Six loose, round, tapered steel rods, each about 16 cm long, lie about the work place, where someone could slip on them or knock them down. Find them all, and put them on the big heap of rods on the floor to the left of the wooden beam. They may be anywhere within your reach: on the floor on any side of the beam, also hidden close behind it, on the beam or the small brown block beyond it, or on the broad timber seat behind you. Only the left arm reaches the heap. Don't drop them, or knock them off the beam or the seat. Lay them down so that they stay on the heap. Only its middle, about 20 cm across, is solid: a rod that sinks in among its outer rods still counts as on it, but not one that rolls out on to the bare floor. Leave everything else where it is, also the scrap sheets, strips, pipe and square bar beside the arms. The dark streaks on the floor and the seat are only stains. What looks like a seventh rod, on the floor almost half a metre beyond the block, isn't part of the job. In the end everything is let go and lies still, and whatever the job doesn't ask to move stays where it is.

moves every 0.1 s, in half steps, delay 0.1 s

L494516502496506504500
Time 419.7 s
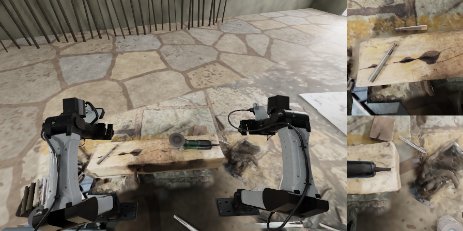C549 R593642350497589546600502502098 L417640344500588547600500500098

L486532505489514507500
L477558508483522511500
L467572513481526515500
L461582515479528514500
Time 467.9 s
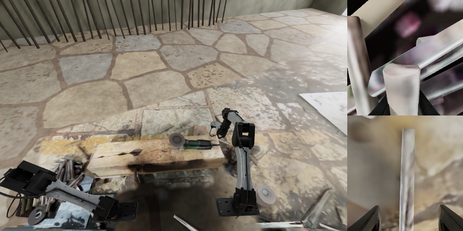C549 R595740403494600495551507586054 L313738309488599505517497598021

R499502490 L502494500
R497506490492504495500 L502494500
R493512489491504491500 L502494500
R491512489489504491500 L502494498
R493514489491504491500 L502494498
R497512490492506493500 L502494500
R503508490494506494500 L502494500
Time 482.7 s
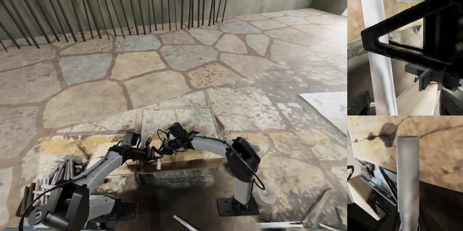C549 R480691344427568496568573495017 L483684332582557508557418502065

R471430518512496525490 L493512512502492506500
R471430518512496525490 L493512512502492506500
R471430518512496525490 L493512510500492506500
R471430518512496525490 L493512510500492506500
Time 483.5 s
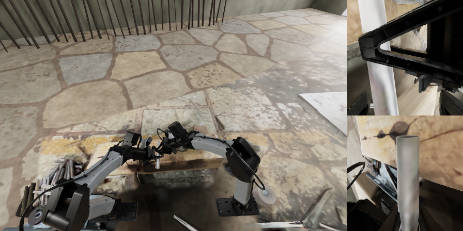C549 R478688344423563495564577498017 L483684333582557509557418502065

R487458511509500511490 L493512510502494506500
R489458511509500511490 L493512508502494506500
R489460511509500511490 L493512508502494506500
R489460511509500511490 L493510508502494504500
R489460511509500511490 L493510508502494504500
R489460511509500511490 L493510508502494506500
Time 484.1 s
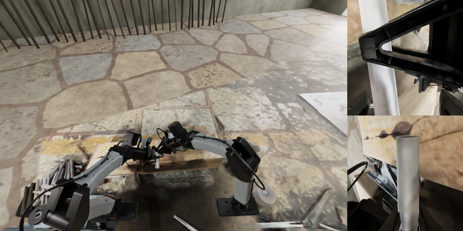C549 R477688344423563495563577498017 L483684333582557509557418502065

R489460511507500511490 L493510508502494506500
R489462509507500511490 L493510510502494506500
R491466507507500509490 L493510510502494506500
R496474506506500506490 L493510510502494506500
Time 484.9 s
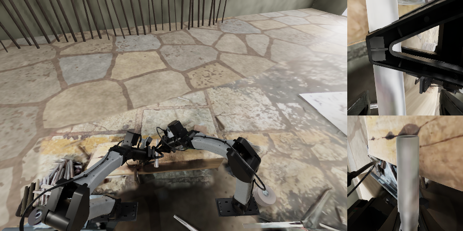C549 R476685345421561496561579499017 L483684333581558510558418502065

R498480506504500504490 L494508506500494504500
R498482504 L496508506500494504500
R498484504 L496508506
R500486504 L496508506500496504460
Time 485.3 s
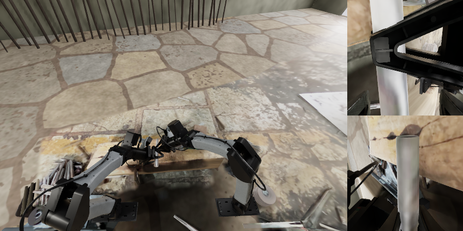C549 R476684345421561496561579500017 L483685333581558510558418503065

R500486504 L496508504500496504460
R500486504 L496506504500496504460
R498488504 L498502504502496502473
R498490504 L500500504502498500480
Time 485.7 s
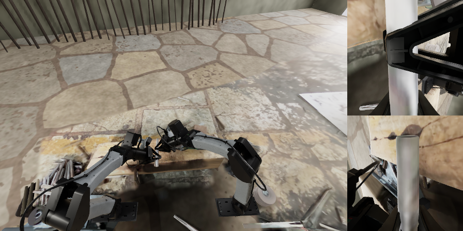C549 R476684345420560496560580500017 L482686333580559510559420504020

R498490502 L500500504502498500480
R498490502 L500500504502498500480
R498490502
R496490502
R498490502
R498490504
R498490504
R498490502
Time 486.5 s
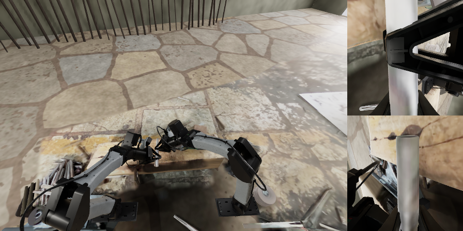C549 R477684345420560497561580500017 L482686333580559511559419503020

R496490502
R498490504
R498490504
R498490504
R496490502
R496490502502500502531
R496490502502500502531
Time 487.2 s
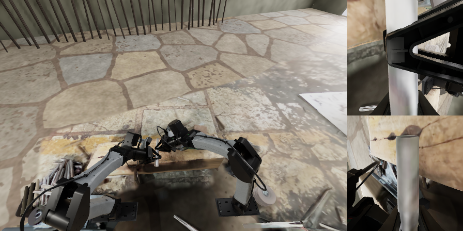C549 R476684346420560497560580500022 L482686333580559511559420504020

R498492502502500502525
R506516500 L504490500
R506518498 L502490498
R506518498 L502492498
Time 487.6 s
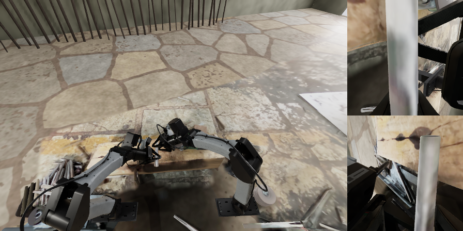C549 R475680346418558497558582501047 L482687334579560512560420504020

R522506498 L502492498
R536496499 L502490498
R555478490499502490500 L488478497498502498490
R569468483501504484500 L474466494496500500490
R579482470500504472500 L450460492490496503490
R583504462497506462500 L432450499487492507490
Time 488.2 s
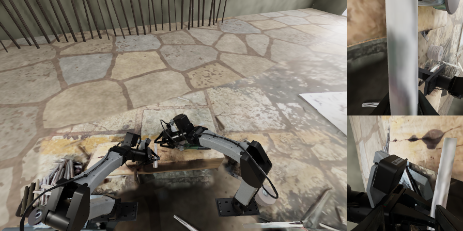C549 R481665345415553501553585505047 L478687333577563510562423510020

R593530465496508454500 L420458498483490511490
R603544470496510448500 L417472488479492512490
R614558481496510448500 L415488477475492512490
R621564491498510448500 L414498473473492512490
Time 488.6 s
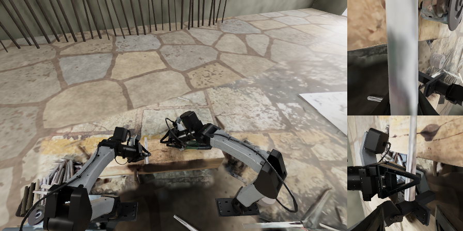C549 R491658340420560504560579507047 L464682335571569514566428522020

R624572500498510448500 L416500473473494512490
R626576500498508448500 L416496473475494510490
R625580496498506448500 L418494474477494510490
R625580492496506448500 L418494472477492510490
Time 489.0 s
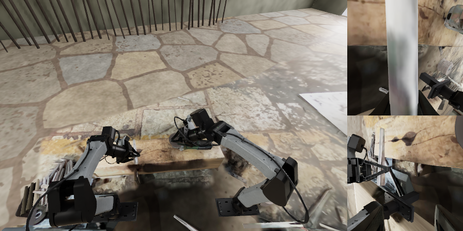C549 R506656342428568512569572508047 L449684335563576512569437536020

R627578486496504448500 L420494470475492510490
R628580482494504447500 L420494470475492508490
R630582480492504445500 L420494468475492508490
R628582478490504445500 L420496466475490506490
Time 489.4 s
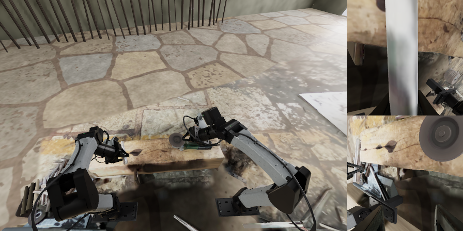C549 R520655343436574520576564510047 L434685334556582511570446547020

R628582476488504445500 L423496464475490506490
R628580474488504447500 L423496464475490506490
R631578472486504447500 L425496462476490504490
R629574472486502447500 L425498462476488504490
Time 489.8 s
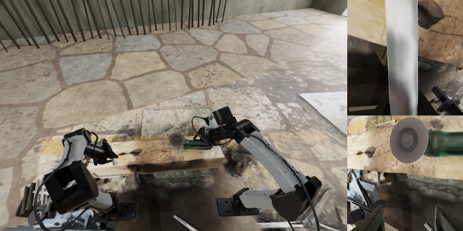C549 R535655344446580527584553509047 L419687332548587510569455557020

R627572470484502447500 L427500460476488504490
R627570468484500449500 L429502460478488504490
R623568467484500451500 L429502460478488504490
R621566465482500452500 L429502460480488502490
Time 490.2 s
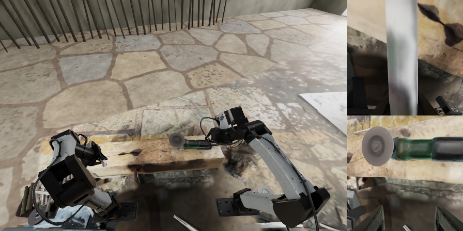C549 R550655345459584534591541508047 L404689330540591509566465567020

R607566462479500454500 L429506460480488502490
R597566461477500456500 L431508461480486502490
R581566462475498458500 L431510463482486505490
R569566463475498460500 L428512466484486505490
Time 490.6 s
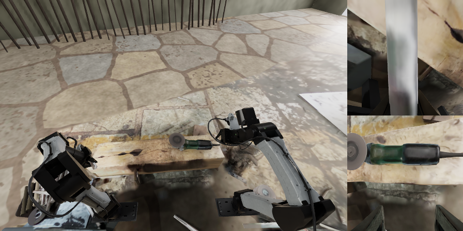C549 R562655345470587539595530508047 L391692326534594506560473575020

R553566464472498468500 L424516470485486507490
R541564465472500474500 L424518470485486507490
R535564467470500478500 L424522470487484507490
R531564466469500480500 L424524470487484507490
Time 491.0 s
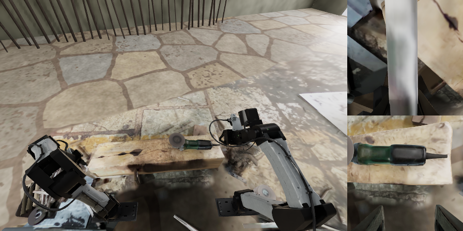C549 R565655344474588541597524509047 L378696324527596505555480581020

R529564466469500480500 L424526472487482507490
R529564468469502480500 L424528472487482507490
R529564468469502480500 L424530474489482507490
R527562466469502482500 L424532472489480507490
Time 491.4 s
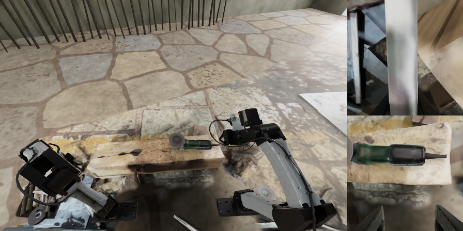C549 R565655344475588541597524509047 L365701321520598504549487586020

R527562466469502482500 L424534472489480509490
R527562466469500482500 L424536474491478509490
R527562466469500482500 L424536474491478509490
R527562466469502482500 L422538476491478509490
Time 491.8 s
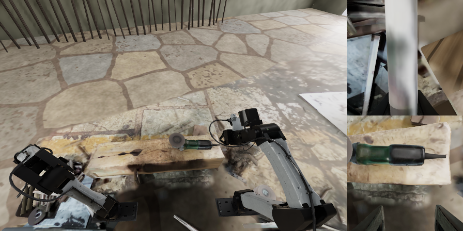C549 R565655344475588541597524509047 L352708319513599504541491591020

R527562468469502482500 L422540476491478509490
R527562468469502482500 L422542476493480510490
R527562466469502482500 L426546474493478510490
R527562468469502482500 L426548474493478512490
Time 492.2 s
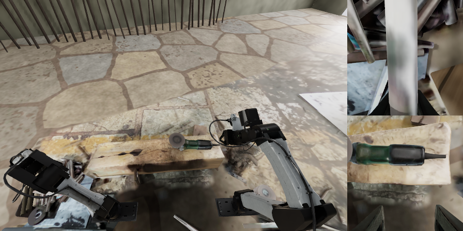C549 R565655344475588541597524509047 L340715317506600504532495595020

R527562468469502482500 L428554474493478512490
R525562466469502482500 L430558477493478512490
R525562468469502482500 L449540480495484508490
R525562468469502482500 L461540483495484508490
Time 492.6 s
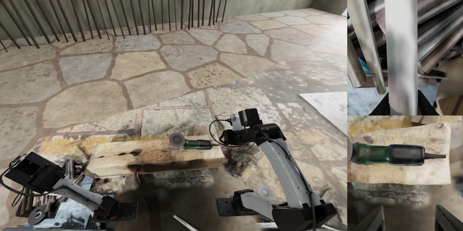C549 R565655344475588541597524509047 L331725315500600502523498597020

R527562468469502482500 L469538486495486508490
R527562468469502482500 L473542486496486506490
R527562468469502484500 L483548485494488502490
R525562466469502484500 L495546484494490500490
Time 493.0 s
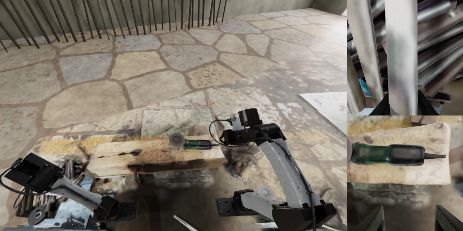C549 R565655344475588541597523509047 L327730316495600503518498598020

R525562466469502482500 L499538482494492498490
R527562468469502482500 L503532482494494498490
R527562468469502482500 L505528482494496496490
R527562468469502482500 L507530483494496496490
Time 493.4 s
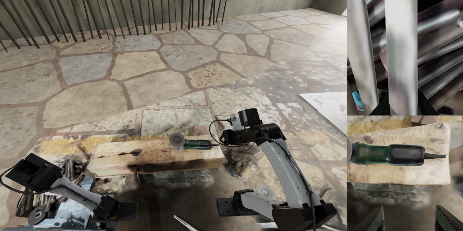C549 R565655344475588541597523509047 L326733316493600503517498599020

R525562468469502482500 L511532483492496493490
R525562466469502482500 L511534483492496493490
R525562466469502482500 L513532483492496493490
R527562468469502482500 L513524483492498493490
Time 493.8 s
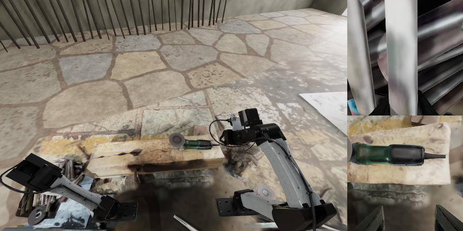C549 R565655344475588541597523509047 L325736316493600503516498599020

R527562468469502484500 L511518483492498493490
R527562468469502484500 L511514485492498493490
R525562466469502482500 L511514485492498493490
R527562468469502482500 L511514485492498493490
R527562466469502482500 L511514483492498493490
R527562468469502482500 L511514483492498493490
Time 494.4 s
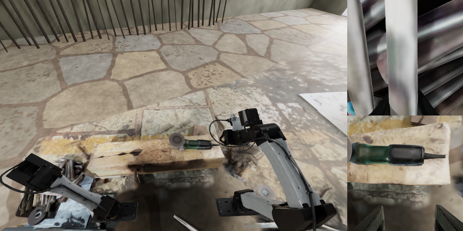C549 R565655344475588541597523509047 L326737316493600503516498599020

R525562466469502482500 L511512487494498494490
R525562466469502482500 L509508489494498494490
R525562468469502482500 L509508489494498494490
R527562468469502484500 L509508489494500494490
R527562468469502484500 L509506489496500494490
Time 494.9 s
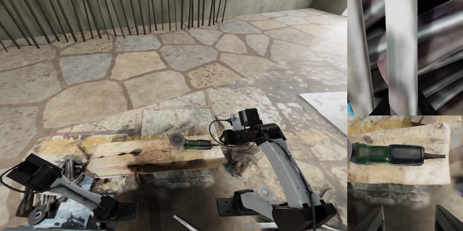C549 R565655344475588541597523509047 L326738316494600502515499599020

R525562466469502482500 L507504488496500496490
R527562466469502482500 L507502488496500496490
R527562468469502482500 L507502488496500496490
R527562468469502482500 L507502488496500496490
R525562466469502482500 L507502488496500496490
R525562466469502482500 L507504488496500496490
R525562466469502484500 L507502488496500496490
R527562468469502484500 L507502490496500496490
R525562468469502482500 L507502490496498496490
R525562466469502482500 L507502490
R527562468469502482500 L507502490
R527562468469502482500 L505502490
R527562468469502482500 L505502490
R525562468469502482500 L505508490
R525562466469502484500 L505514490
R525562466469502484500 L507516490
R525562466469502482500 L505520490
R527562468469502482500 L500500500500500500490
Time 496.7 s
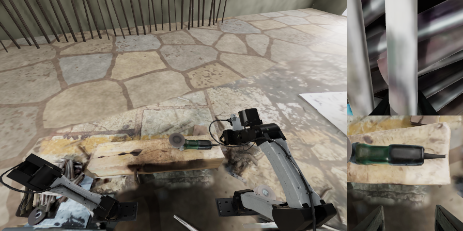C549 R565655344475588541597523509047 L326739315494600502515499599020

R527562468469502482500
R527562468469502482500 L500498500
R525562468469502482500 L502498500
R525562466469502482500 L502498500
R525562466469502484500 L502498500500500500514
R527562468469502484500 L502498500500500500508
R525562468469502482500 L502498500500500500507
R527562468469502482500 L504498496
R527562468469502482500 L506498496
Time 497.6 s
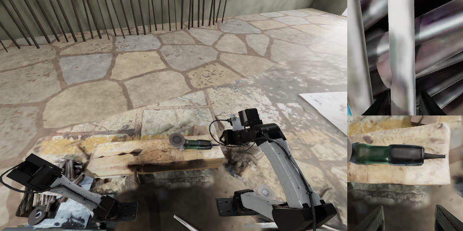C549 R565655344475588541597523509047 L326739316494600502515499599028

R527562468469502482500 L506498496
R525562468469502482500 L506498496
R525562468469502482500 L506498496
R525562468469502484500 L506498496
R527562468469502484500 L506478496
R525562468469502482500 L508460497
R525562468469502482500 L510432503498510498500
R527562468469502482500 L511408509498520500500
R527562468469502482500 L518402527498534500500
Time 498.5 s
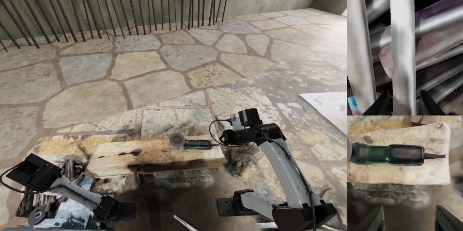C549 R565655344475588541597523509047 L327733315495600502517499599028

R525562468469502482500 L525408540498542500500
R525562466469502482500 L540424557498550496508
R525562468469502484500 L551436566496552494508
R527562468469502484500 L553442566498552494514
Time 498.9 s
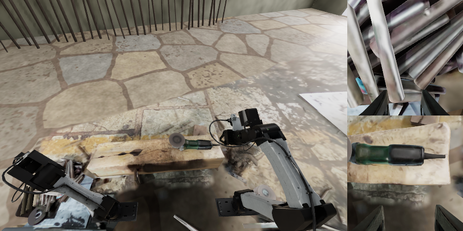C549 R565655344475588541597523509047 L330722322494600502537500593036

R525562468469502484500 L553442566498550496510
R527562468469502482500 L551440566500548496515
R527562468469502482500 L549438568502546498510
R527562468469502482500 L551440570502546498505
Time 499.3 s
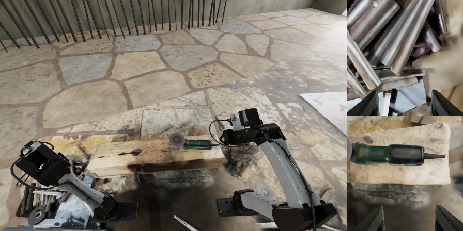C549 R565655344475588541597523509047 L337716333496600502558501582054

R525562468469502482500 L553444568502546498500
R525562468469502482500 L555446568502548496500
R522556470471500484500 L557448569502548496500
R520548475475500486500 L559450569502546496500
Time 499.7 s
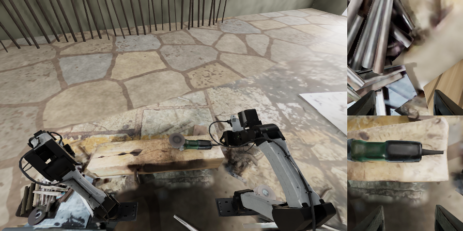C549 R566657343477589538597522508047 L344710344496600502575501567054

R518548475475500486500 L561452569502546496500
R518548477475500488500 L565456569502548496500
R518548477475500488500 L565460567502548496500
R518548477475500488500 L569470568502548494500
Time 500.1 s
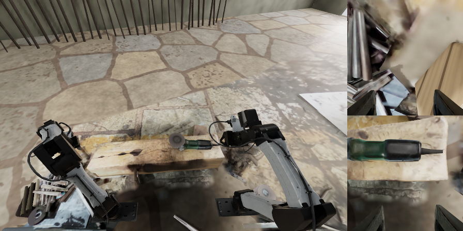C549 R566657343477590538597522508047 L352704355496600503588502548054

R518546477475500486500 L569476566502548494500
R518546477477500486500 L571484566500550494500
R516540479479500488500 L573494564498550494500
R514530481485500491500 L575506564499550492500
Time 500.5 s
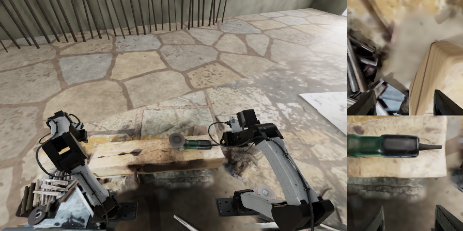C549 R567660342479591534598520507047 L361699366495600507596504526054

R511526483485500493500 L577518562497550492500
R511526485487500493500 L578526558495550492500
R511526485487500493500 L578528558495550492500
R511526485487500493500 L578528558496550494500
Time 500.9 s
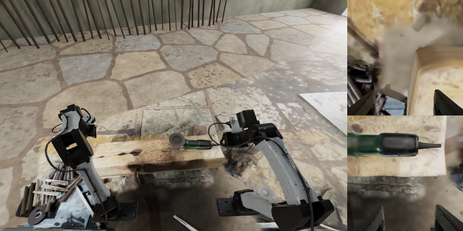C549 R567660342479592534598520507047 L371699376496600507600504502054

R511526485487500493500 L576530558496550494500
R511526485487500493500 L578536554496550494500
R511526485487500491500 L576540556496550494500
R511526485487500491500 L578546550494550496500
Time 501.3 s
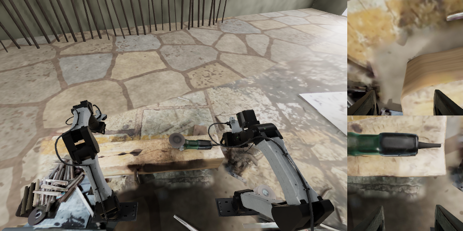C549 R567660342479592533598520507047 L382702385496600508598505478054

R509522487487500493500 L578548552494550496500
R507518488488500495500 L579552548494550496500
R507518490490500495500 L577554546494550496500
R507516490490500495500 L575558538494550498500
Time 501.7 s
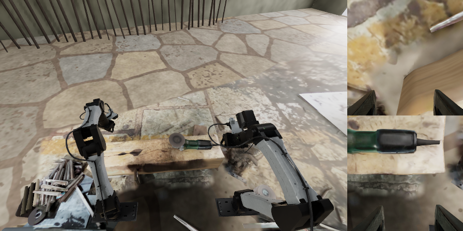C549 R567661341480593532598519507047 L393707394497600507590506456054

R507516490490500495500 L575560536494552498500
R507516490490500495500 L576564534494554498500
R507516490490500495500 L576566534494554498500
R507516490490500495500 L576568526492556497500
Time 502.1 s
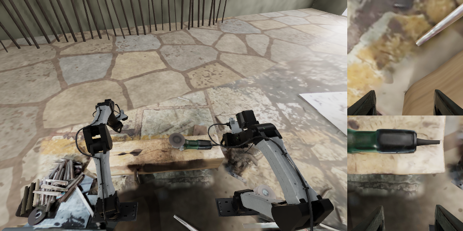C549 R568661341480593532598519507047 L404715399499600505576504435054

R507514492492500495500 L577568518490558497500
R504510494494500496500 L576568508488558497500
R502506496 L572566498488558497500
R502504498 L569566483486558497500
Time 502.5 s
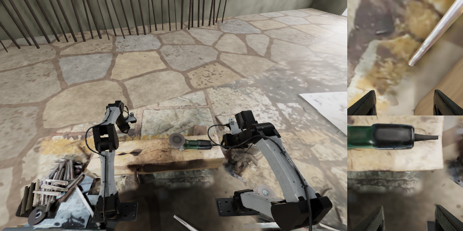C549 R568663340482594529598517506047 L415723402499600502556502417054

L566564475484558495500
L546556473484544495500
L541558469484540495500
L537560465482538495500
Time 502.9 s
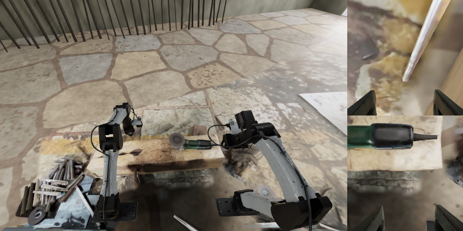C549 R568663340482594529598517506047 L422727401500600499535499406054

L535560465482536495500
L535556469485534493500
L530556470485530493500
L526554470485526493500
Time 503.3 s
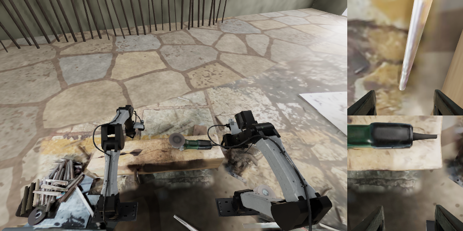C549 R568663340482594528598517506047 L425731398500600495521495402054

L524552472487522493500
L522544474487516493500
L522544476488514493500
L520544477488514493500
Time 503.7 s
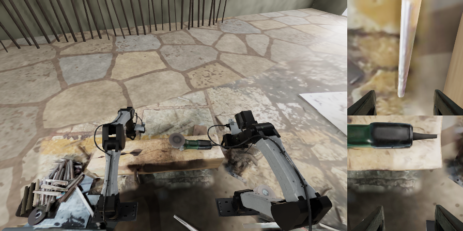C549 R568663340482594528598517506047 L426734397500600493514493401054

L520548475488516493500
L520546475487514493500
L520544475487512493500
L518536477488508493500
